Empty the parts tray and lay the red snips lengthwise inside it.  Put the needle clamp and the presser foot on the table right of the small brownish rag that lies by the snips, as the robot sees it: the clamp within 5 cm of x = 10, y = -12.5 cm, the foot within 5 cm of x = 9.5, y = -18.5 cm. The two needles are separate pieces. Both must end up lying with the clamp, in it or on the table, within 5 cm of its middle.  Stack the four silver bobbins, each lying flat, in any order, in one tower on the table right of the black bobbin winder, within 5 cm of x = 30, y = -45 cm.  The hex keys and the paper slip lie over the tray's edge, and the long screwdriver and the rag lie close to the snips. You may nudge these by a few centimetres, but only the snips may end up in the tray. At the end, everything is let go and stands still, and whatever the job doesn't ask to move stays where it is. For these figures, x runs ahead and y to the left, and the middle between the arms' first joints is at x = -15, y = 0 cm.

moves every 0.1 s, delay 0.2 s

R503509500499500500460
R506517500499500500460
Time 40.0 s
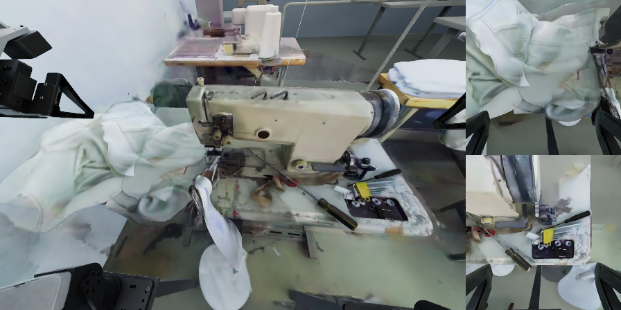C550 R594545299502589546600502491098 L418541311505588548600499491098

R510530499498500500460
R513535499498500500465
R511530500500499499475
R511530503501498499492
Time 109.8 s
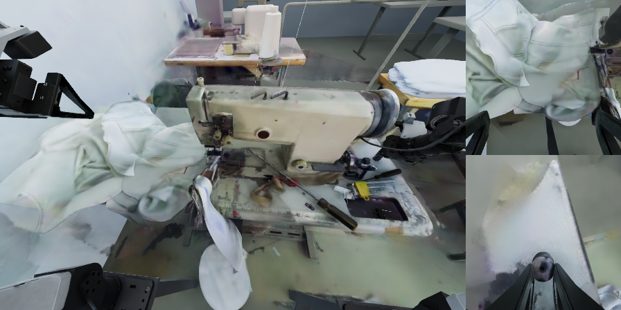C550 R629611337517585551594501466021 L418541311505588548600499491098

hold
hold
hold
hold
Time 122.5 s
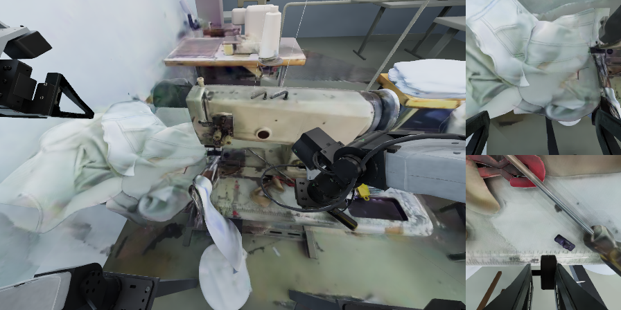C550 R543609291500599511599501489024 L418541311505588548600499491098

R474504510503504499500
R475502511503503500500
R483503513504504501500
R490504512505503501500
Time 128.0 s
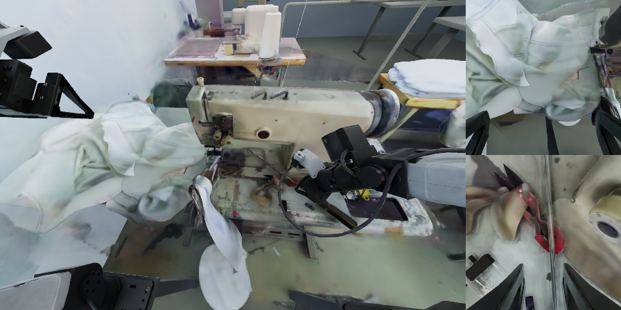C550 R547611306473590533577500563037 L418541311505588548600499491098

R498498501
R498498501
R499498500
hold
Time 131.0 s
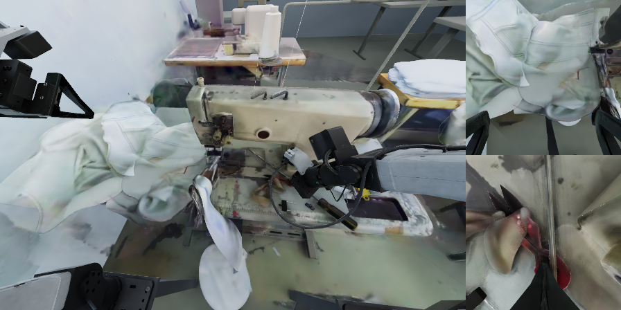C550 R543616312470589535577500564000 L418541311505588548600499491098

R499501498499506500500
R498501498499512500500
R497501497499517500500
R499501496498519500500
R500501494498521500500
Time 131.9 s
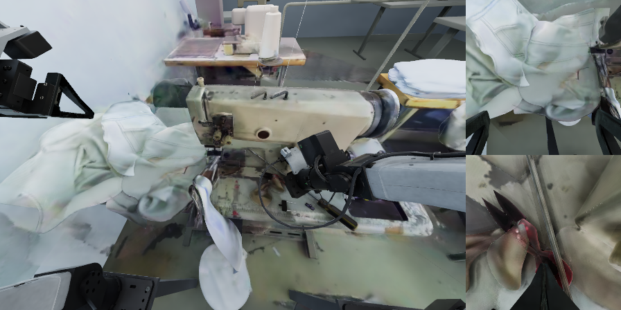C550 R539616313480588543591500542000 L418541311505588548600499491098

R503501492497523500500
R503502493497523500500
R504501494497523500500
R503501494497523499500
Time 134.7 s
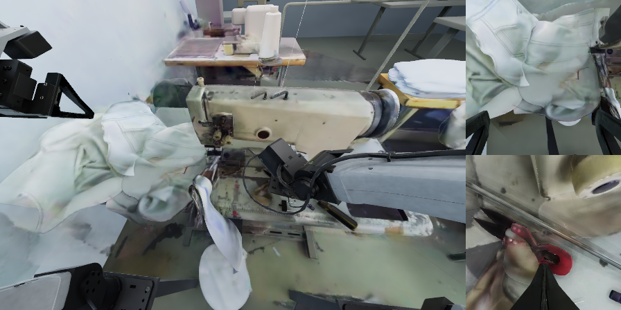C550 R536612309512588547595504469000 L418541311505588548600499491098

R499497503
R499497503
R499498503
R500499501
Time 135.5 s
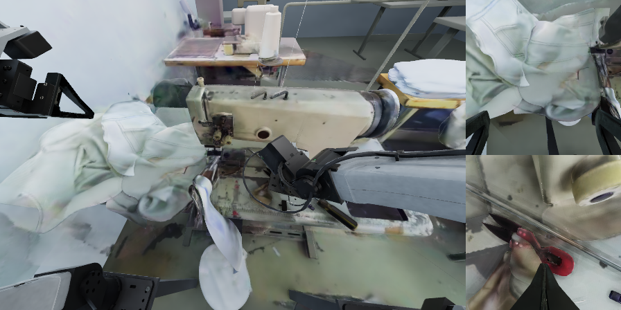C550 R536611310511587548595505469000 L418541311505588548600499491098

R504501497498485499534
R506501495497479499520
R507505492495475499500
R507507492494473498500
R504508492494472498500
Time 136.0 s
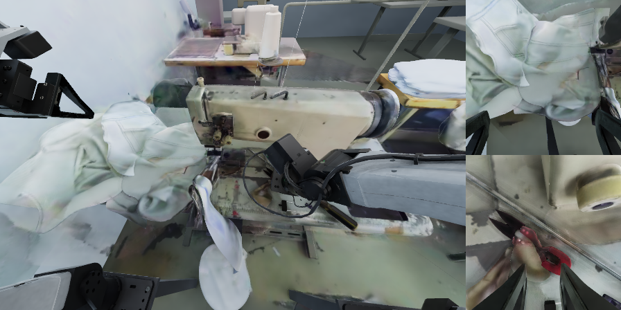C550 R537609310506587549599503483033 L418541311505588548600499491098

R503508492494471499500
R503508491494471499500
R503507491494471499500
R502507490495470500500
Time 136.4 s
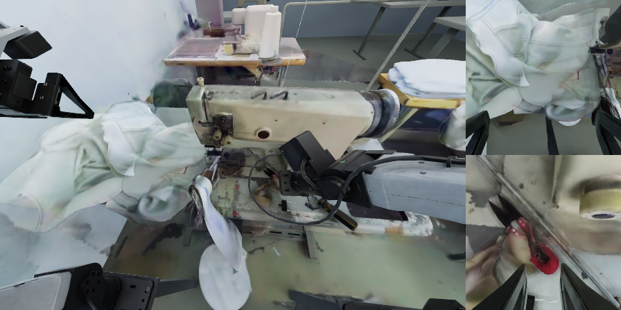C550 R540610309497589546600500507033 L418541311505588548600499491098

R502507489494470500500
R502508488494470500500
R502508488494470500500
R502507486494470500500
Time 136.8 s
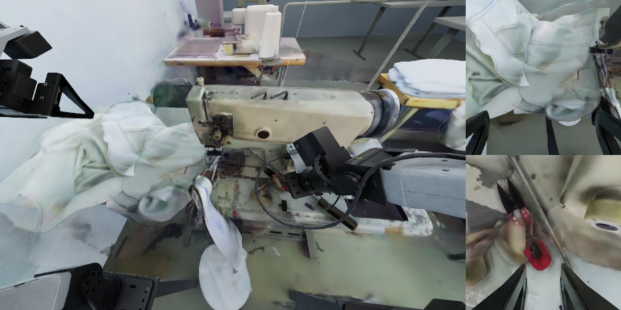C550 R542610308488590541595498532033 L418541311505588548600499491098

R502507485493469500500
R502506485493469500500
R499504488495477501500
R496502492496485502500
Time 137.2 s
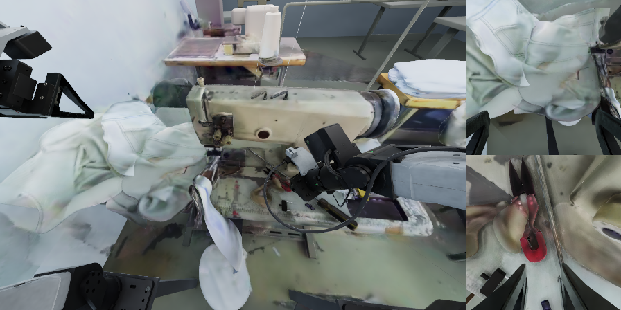C550 R545611306482593533583497555033 L418541311505588548600499491098

R494502494497491503500
R494501496497494504500
R495502497498496504500
R495502497498497504500
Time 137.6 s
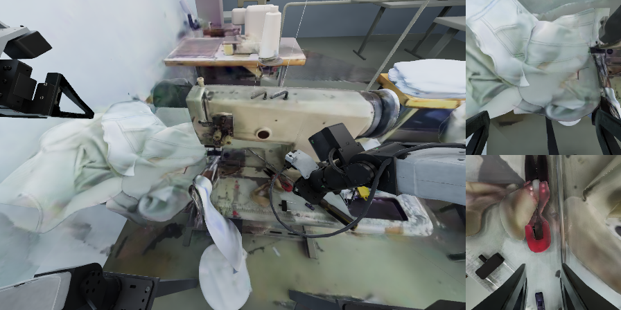C550 R545611304480594529577497564033 L418541311505588548600499491098

R496502498498499503500
R498502499498500502500
R499502499
R500502500
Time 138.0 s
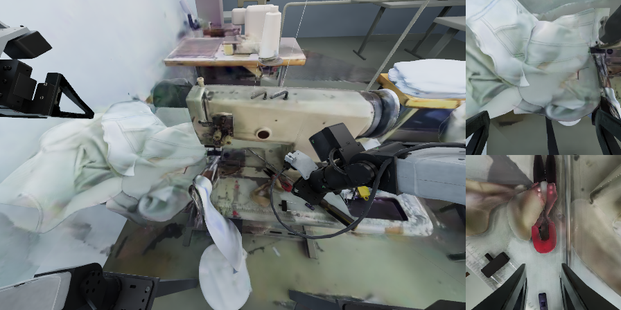C550 R543611304476593528575500566033 L418541311505588548600499491098

R501502500
R501502500
hold
hold
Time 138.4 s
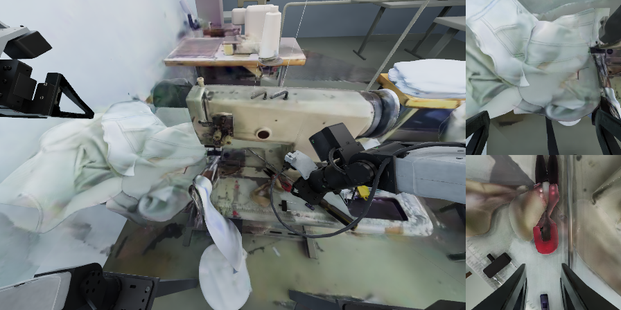C550 R543611304476593527575501566033 L418541311505588548600499491098

hold
R500507501500503500500
R500515502500505500500
R500519502500505500500
R501522501501505500500
R500517502501503499500
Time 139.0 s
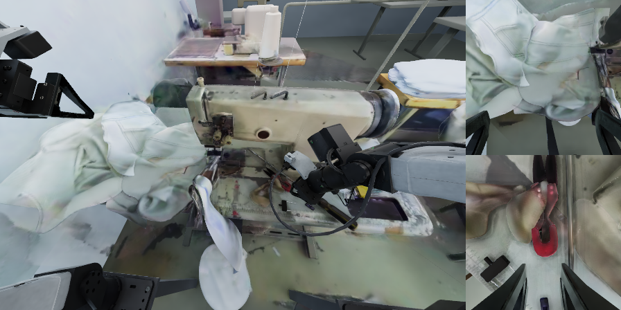C550 R543614305476593527577502564033 L418541311505588548600499491098

R498511504
R496505507
R494502508
R493499509
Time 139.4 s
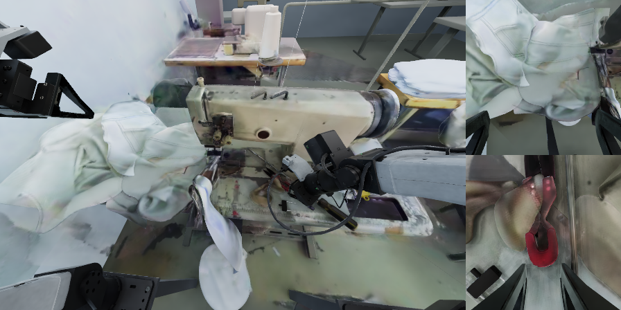C550 R543618305477594526578502562033 L418541311505588548600499491098

R493499510
R493499510
R493500509
R494500506
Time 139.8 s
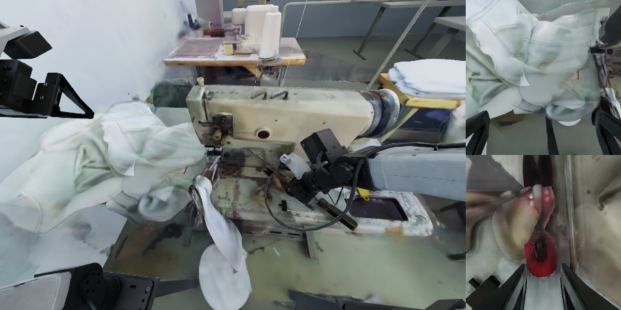C550 R542618307477594526579502562033 L418541311505588548600499491098

R496500503
R498500502
R498500502
R498500502
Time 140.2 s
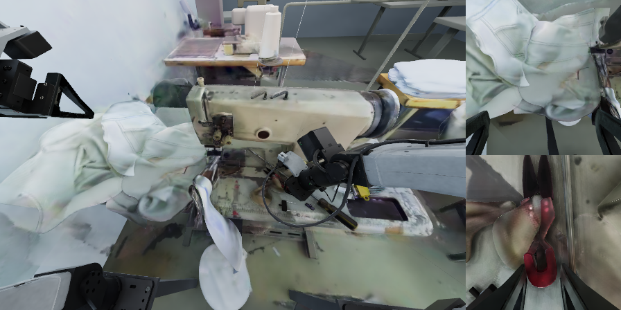C550 R541618309477594527579502562033 L418541311505588548600499491098

R498500502
R498500501
hold
hold
hold
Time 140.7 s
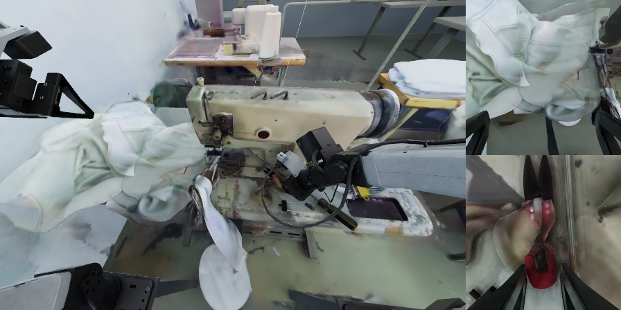C550 R540618309477593528579501562033 L418541311505588548600499491098

hold
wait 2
R501501499499500500494
R501501499499500500494
R501501499499500500488
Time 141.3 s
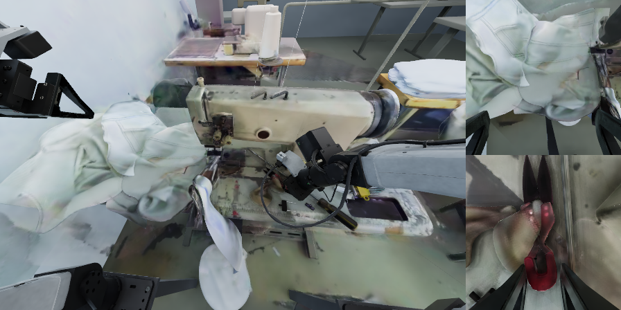C550 R540618309477593528579500562031 L418541311505588548600499491098

R501501499499500500488
R500500499499500500488
R500500499500500500494
R500501499500500500494
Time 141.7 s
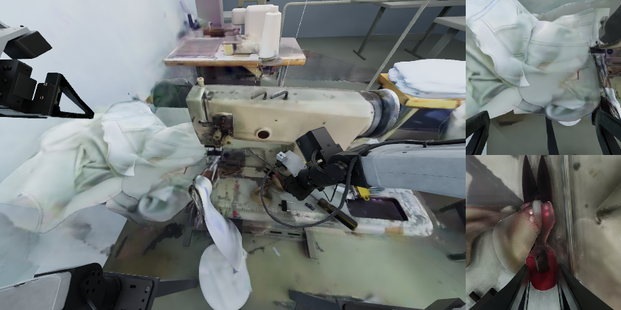C550 R540618309477593528579500562028 L418541311505588548600499491098

R501501499499500500494
R500501499499500500504
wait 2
R503496495
R506491491
R510483487500498500500
R511476484500496500500
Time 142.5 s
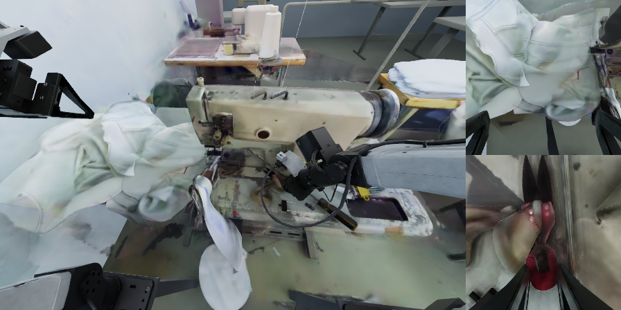C550 R540618309478593528579500562028 L418541311505588548600499491098

R514467482501493501500
R516463481501490501500
R526470479500487501500
R533476479500485501500
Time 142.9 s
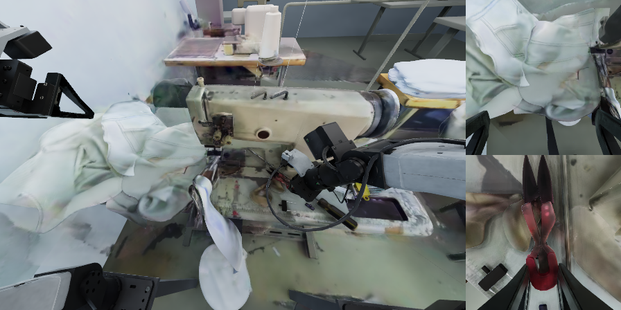C550 R544610305477593527577501564028 L418541311505588548600499491098

R528485483500487500500
R529492482500485500500
R531496482500483501500
R536498481500482502500
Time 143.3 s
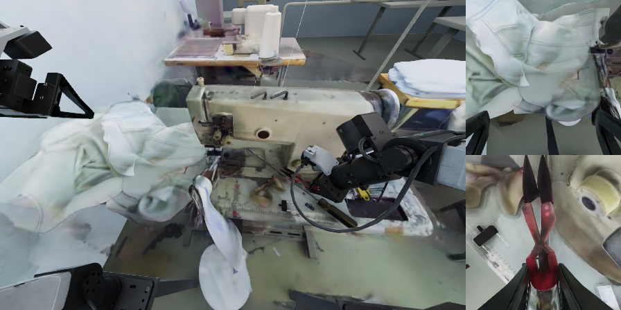C550 R555604301475594524571501571028 L418541311505588548600499491098

R526498484501485501500
R523498482501483501500
R525498481502482502500
R534497481502482502500
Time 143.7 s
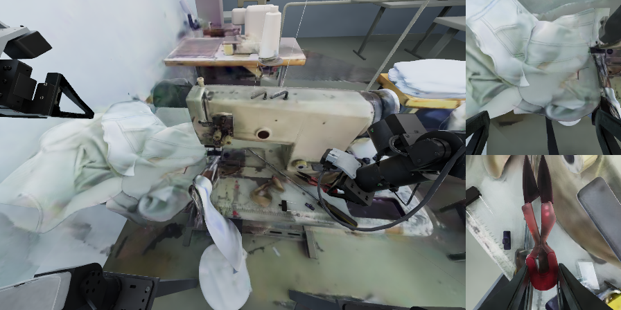C550 R566605298473594520563502578028 L418541311505588548600499491098

R524497485502486502500
R521498486501483502500
R524499488501482503500
R534499488501482503500
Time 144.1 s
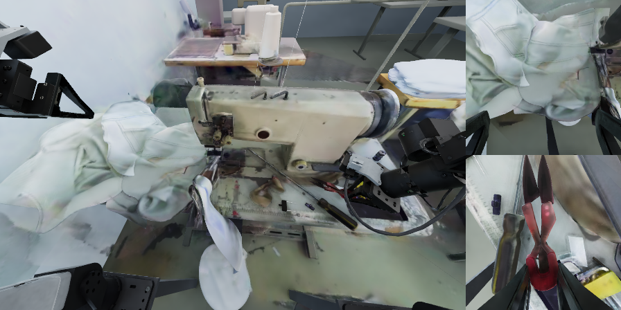C550 R577605295471594518555501584028 L418541311505588548600499491098

R525498491502486502500
R522498491502484502500
R524500492502483503500
R534502492501483503500
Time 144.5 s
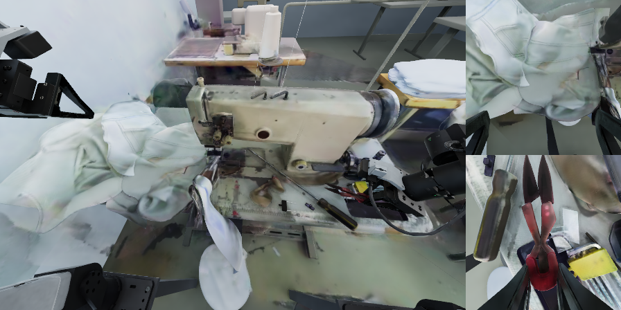C550 R588606292469594514545501589028 L418541311505588548600499491098

R524501492501487502500
R519500492501486502500
R516500491501486502500
R520501491500487502500
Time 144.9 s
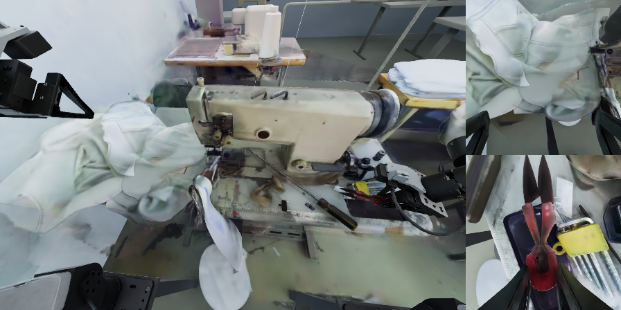C550 R599608292466593512536501593028 L418541311505588548600499491098

R519501490499489502500
R513500490499490502500
R507499491498492502500
R504501491498494502500
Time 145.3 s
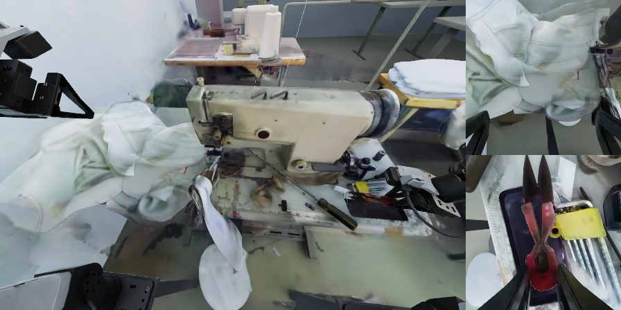C550 R607609292465593510527499596028 L418541311505588548600499491098

R501503491498496502500
R501505491498497502500
R501506492498497501500
R502507492498497501500
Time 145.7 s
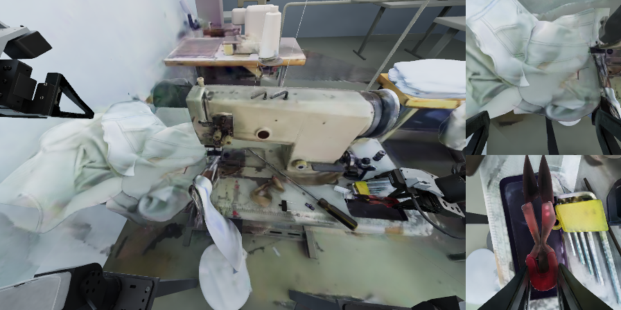C550 R608611291464593509523499597028 L418541311505588548600499491098

R502507493498498501500
R501504493
R500502493
R499500493
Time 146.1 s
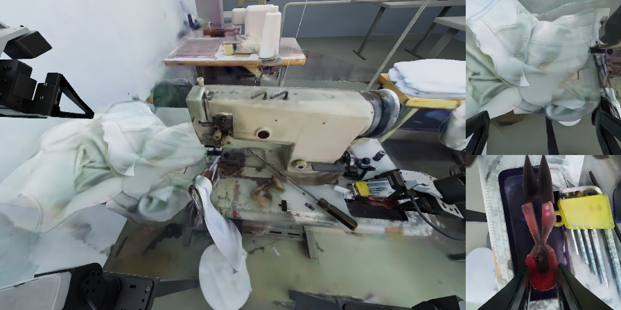C550 R609613291464593508522500598028 L418541311505588548600499491098

R498500493
R498500493
R498500493
R497500494
R497500494
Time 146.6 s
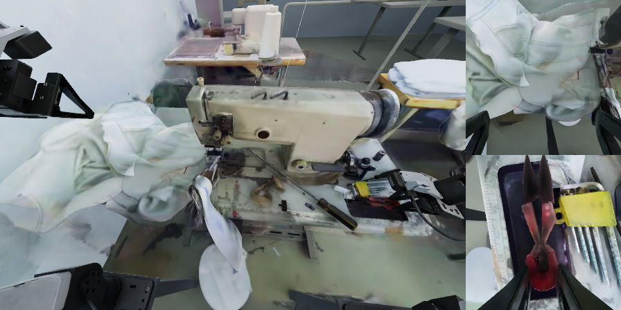C550 R610613291464593508522500598028 L418541311505588548600499491098

R496500495
R497500496
R498500497
hold
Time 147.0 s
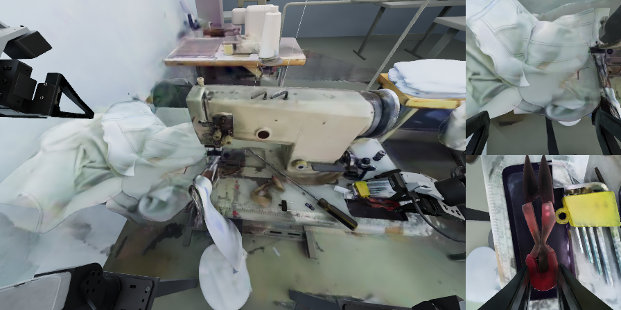C550 R609613290463593507521502598028 L418541311505588548600499491098

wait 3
R502506499500501500500
R504511498500502500500
R505511499
R505513502
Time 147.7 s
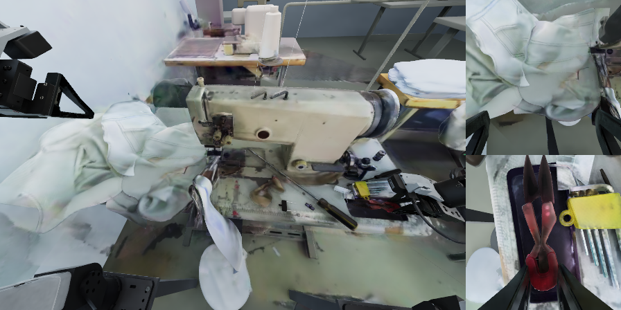C550 R609614288462593506522503597028 L418541311505588548600499491098

R505514504
R504514504
R504512504
R504511504
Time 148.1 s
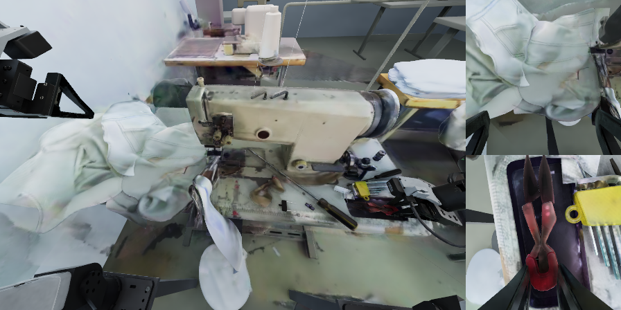C550 R609617288462592506523504597028 L418541311505588548600499491098

R504512504
R503513503
R503512503
R503508503
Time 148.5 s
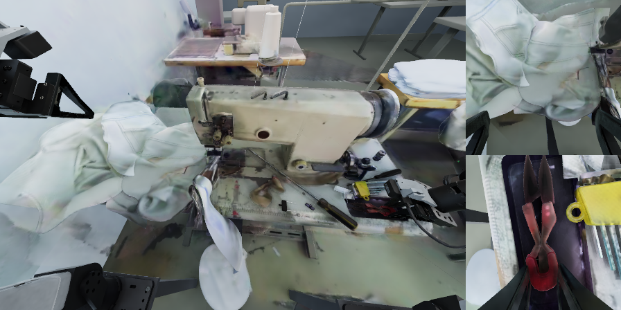C550 R609619288462592506523503597028 L418541311505588548600499491098

R504506504
R504505504
R503504503
R503504503
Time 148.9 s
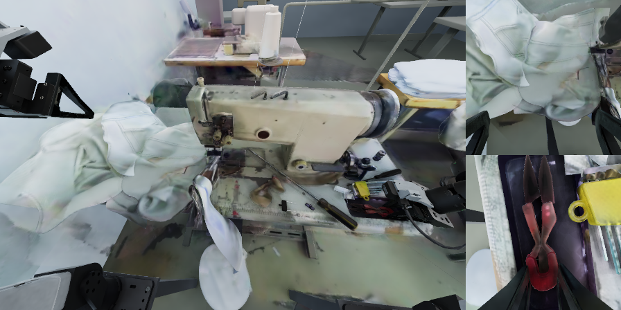C550 R609620288463593506523503597028 L418541311505588548600499491098

R502503502
R502502502
R501501501
hold
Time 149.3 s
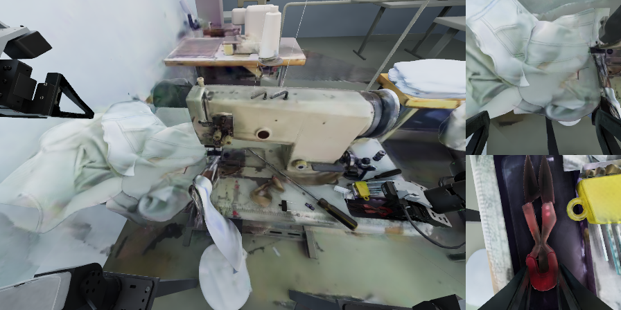C550 R610621288463593507523502597028 L418541311505588548600499491098

hold
R501500501501501500514
R501500500501501500506
hold
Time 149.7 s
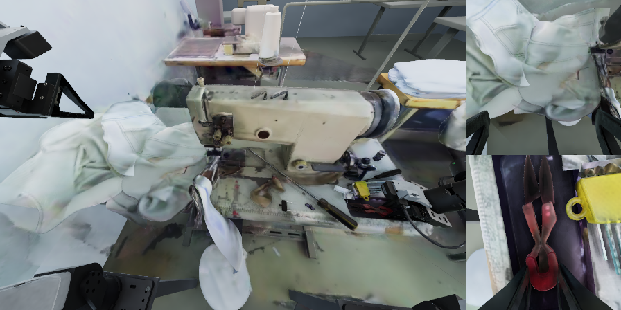C550 R610621289463593507523502597031 L418541311505588548600499491098

R498500498
R498500499
hold
hold
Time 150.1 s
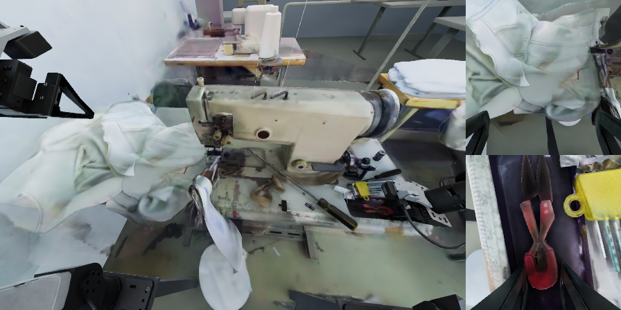C550 R610621289463593508524501597034 L418541311505588548600499491098

R498492499
R499484499
R498467498
R496451498
R493440495
R489438492
R487449489
R487459489
